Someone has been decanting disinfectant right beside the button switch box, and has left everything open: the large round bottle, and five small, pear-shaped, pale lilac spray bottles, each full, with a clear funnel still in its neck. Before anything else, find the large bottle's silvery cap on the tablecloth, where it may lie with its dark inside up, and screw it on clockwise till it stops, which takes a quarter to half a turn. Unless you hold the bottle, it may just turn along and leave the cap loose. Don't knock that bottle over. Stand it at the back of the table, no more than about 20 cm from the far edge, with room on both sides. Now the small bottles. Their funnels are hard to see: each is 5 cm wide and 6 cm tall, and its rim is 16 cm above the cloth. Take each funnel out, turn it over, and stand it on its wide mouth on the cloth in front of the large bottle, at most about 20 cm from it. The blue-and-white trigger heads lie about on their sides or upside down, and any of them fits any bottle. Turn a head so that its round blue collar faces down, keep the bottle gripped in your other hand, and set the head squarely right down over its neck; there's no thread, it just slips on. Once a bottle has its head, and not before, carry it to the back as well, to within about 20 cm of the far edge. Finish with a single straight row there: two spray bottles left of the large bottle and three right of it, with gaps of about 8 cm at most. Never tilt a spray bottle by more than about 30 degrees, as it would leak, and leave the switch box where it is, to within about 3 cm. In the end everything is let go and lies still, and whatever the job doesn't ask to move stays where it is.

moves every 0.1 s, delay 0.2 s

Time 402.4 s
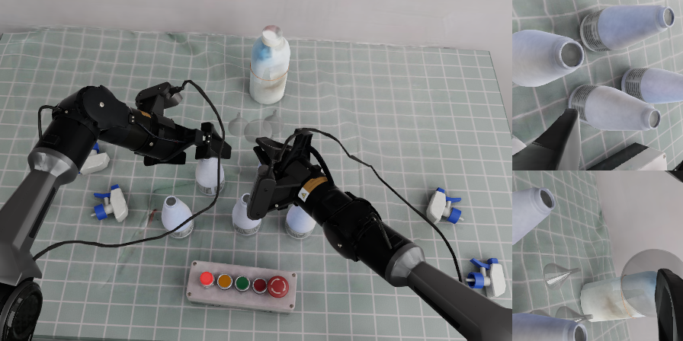C564 R503658337444536575523420555008 L481664333562577514578441478096

R492517514485504499500 L477518507506508510500
R493519514483505499500 L474519507506509512500
R492520517480506499500 L470522508506511513500
R490523520477508499500 L464525509506514516500
R490526520476508499500 L461526509506515517500
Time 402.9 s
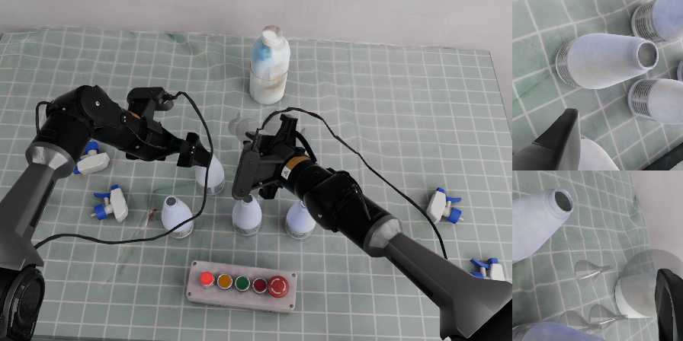C564 R498665345449553567525435571008 L470674336550585513582458461096

R491527518475509499500 L462524507506516517500
R492527518475509498500 L463521507506516516500
R493527516475509499500 L464520503504517516500
R494528515476509499500 L465520501503517516500
R494529514476509499500 L467520496502518516500
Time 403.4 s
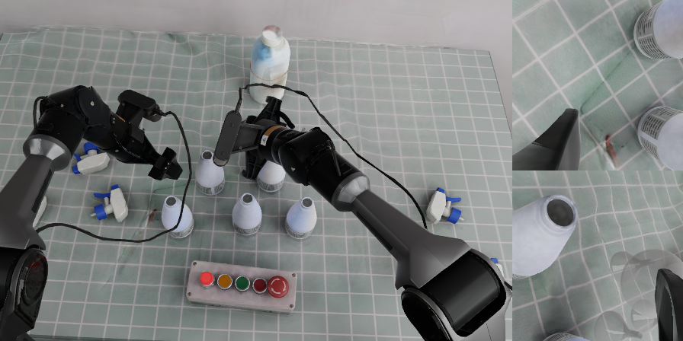C564 R494675353456573553533459585008 L455684338534594509577478441096

R494529514475509499500 L468520492501518515500
R495530512475508499500 L470520488500518515500
R497531511475508499500 L471521487499518515500
R500534508478508499500 L474519488499517514500
R502533505481507499500 L478516490500514512500
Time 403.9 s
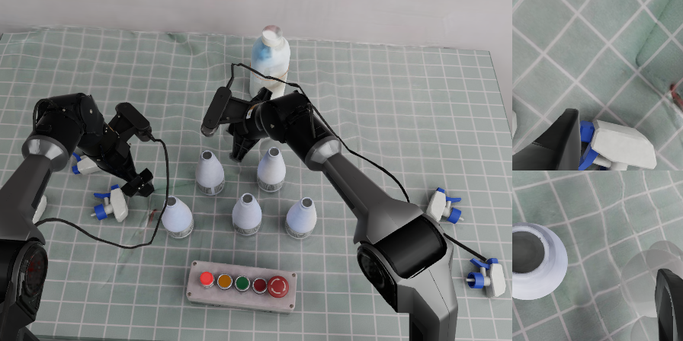C564 R491686360461586533542485589008 L444692333516599502562492422096

R503530503484505500500 L482513492500512509500
R502520501489504500500 L487508496501508506500
R502516499493502500500 L489505497501507505500
R501514499496502500500 L490504497501506505500
R501513498 L490504497501505505500
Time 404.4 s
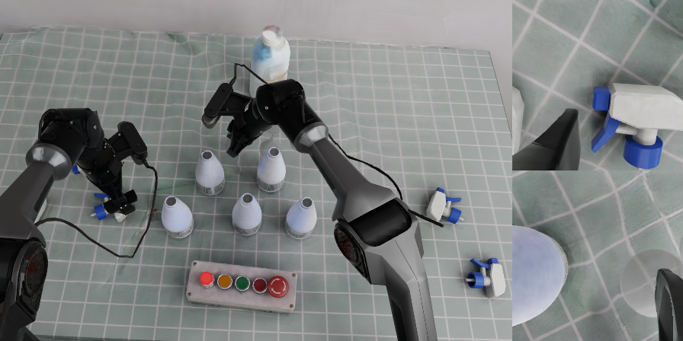C564 R492696362463590522548498588008 L439697330507600499551495414096

R500514499 L491503498501505505500
R500514499 L492502499502504504500
R500514499 L493502499502504504500
R501514499 L493502498502504504500
R501513499 L494501499502504503500
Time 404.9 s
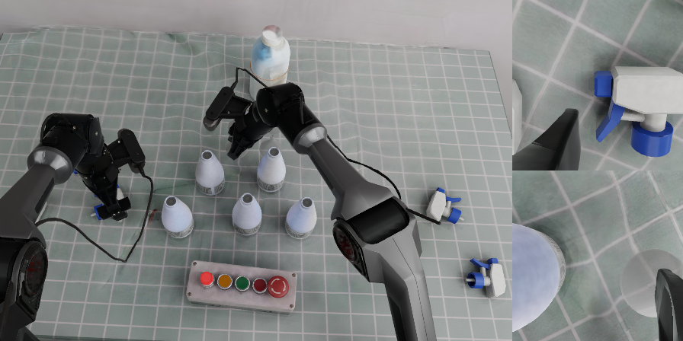C564 R492699362463591521548500587008 L435700328502600497546497411096

R501510499 L495499500502503502500
R501507499 L497497502502502501500
R501505499 L498496502
R501504499 L498496503
R500503499 L499496503
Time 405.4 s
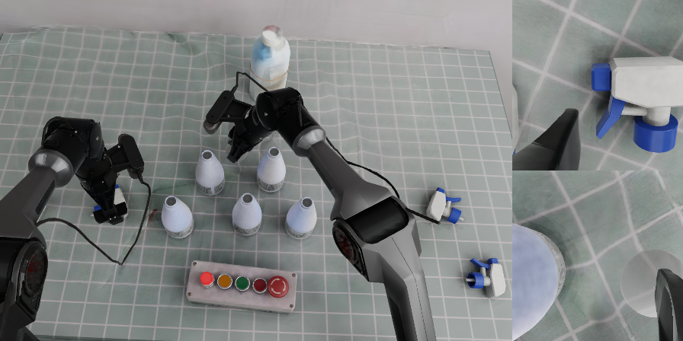C564 R492702362463591520549500587008 L434701327499600497543497410096

R500503499 L499496502
L499497502
L499498502
L500500501
hold
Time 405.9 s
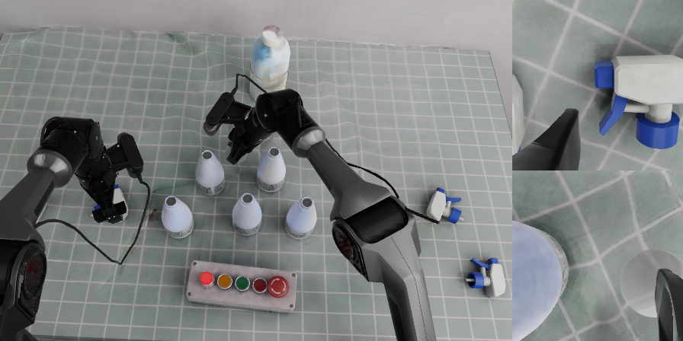C564 R492703361463591520549501587008 L434700328499600498543499410096

R500500500500500500521 L500501500
R500499500500500500521 L500502500
R500500500500500500513 L500504500
L500505499
R502495499 L500506499500500501500
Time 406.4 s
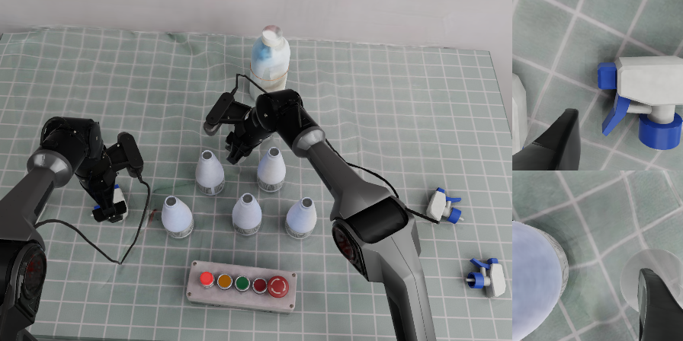C564 R492703361463591520549501587028 L434700328499600499542500409096

R505489498 L500507499
R508480496 L500508499
R511471494 L500508498
R515463498504503500540 L500509498
R518459503508507501540 L501510498498499501500
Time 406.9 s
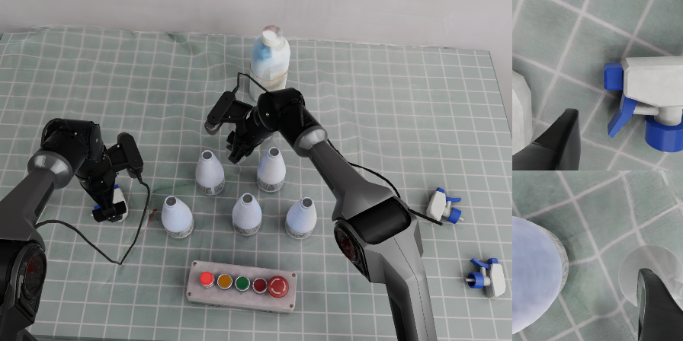C564 R494699361463591520549501587028 L433701329498600501542502409096

R516467505508507500540 L501509498
R520467510511510500521 L501509498
R525467512513512500508 L501510498
R522472511512510501500 L502510498
R526471511514511501500 L502510497498499500500
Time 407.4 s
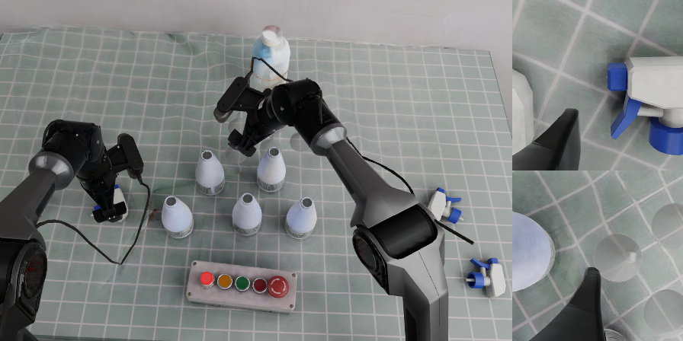C564 R500686362465588533556492582081 L433702329497600502542503409096

R531471509516512501500 L502510497
R525476507513510501500 L502510497
R529476504515510502500 L502510497
R534478500516510502500 L502511497
R528482500513508502500 L502510497
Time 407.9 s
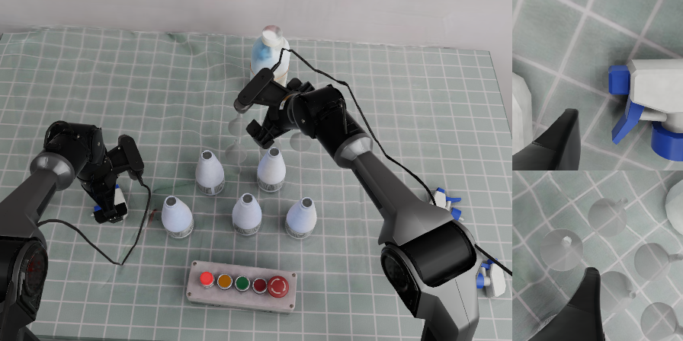C564 R511676364470579554568478570081 L433703329497600502543503410096

R531485497515508502500 L502510497
R534488492516508503500 L502510497
R528491492514506503500 L502510497
R528493489513504504500 L502510497
R529496484513503505500 L502510497
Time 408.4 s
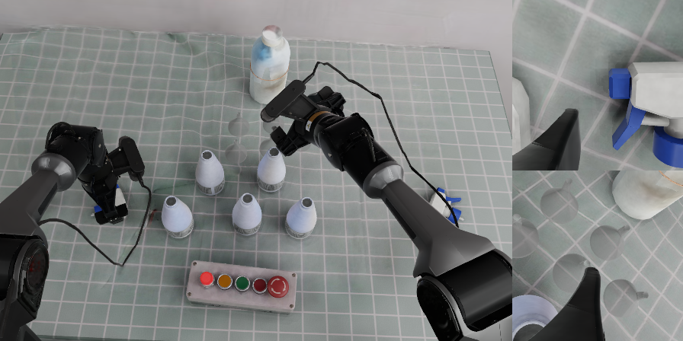C564 R523674360475568569575468558081 L433705329497600502543503410096

R527498484511502505500 L502510497
R526500481510500506500 L502510497
R526502478509498507500 L502510497
R524502479508498507500 L502510497
R522504476506495507500 L502510497
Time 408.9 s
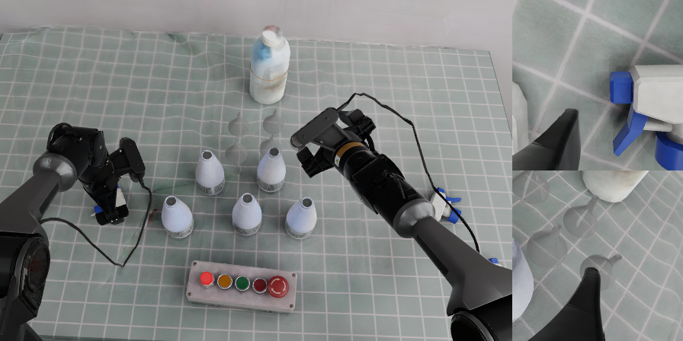C564 R535676352474557578579466552081 L433706329497600502543503410096

R520507472504493508500 L502510497
R517508471503492508500 L502510496
R513510468501490508500 L502510496
R511511466500489508500 L502510496
R509511467499489508500 L502510497
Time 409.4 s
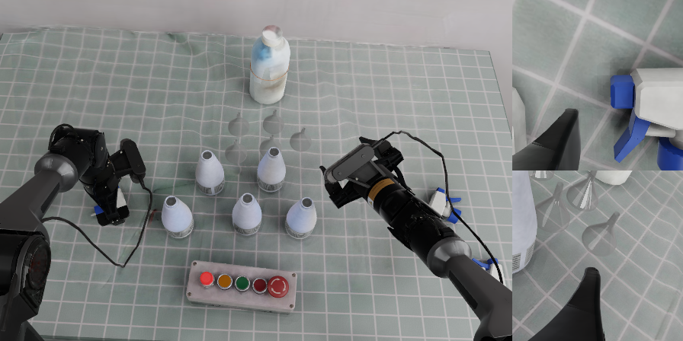C564 R545681340462550578578472556081 L433707329497600502543503410096

R504513465497488508500 L502510497
R500515462496487509500 L502510497
R498514466496488508500 L502510496
R490515467496487508500 L502510496
R485517470495487508500 L502510496
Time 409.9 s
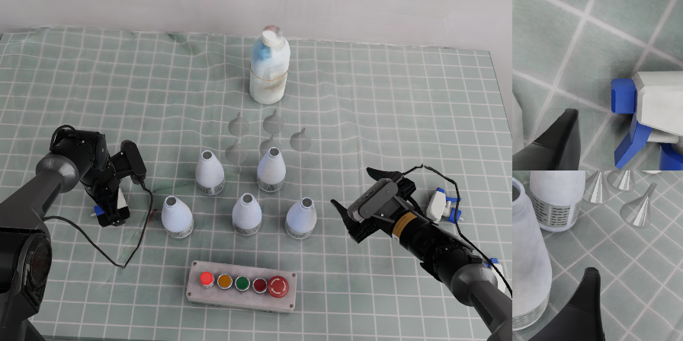C564 R547686327447547570572481567081 L433709329497600502543503410096

R483518472494488508500 L502510497
R488513481496491505500 L502509497
R488510486497493504500 L502509497
R487510488497493503500 L502508496
R486511488497493503500 L502508496
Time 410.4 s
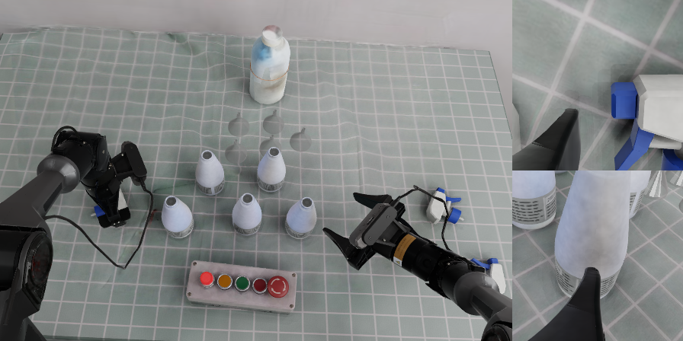C564 R542692318433545560564493577081 L433710329497600502543503410096

R487509490497494503500 L502508496
R488508491497495503500 L502508497
R490506492498496502500 L501507497
R491506493498497502500 L501504498
R491506493498497502500 L500502499
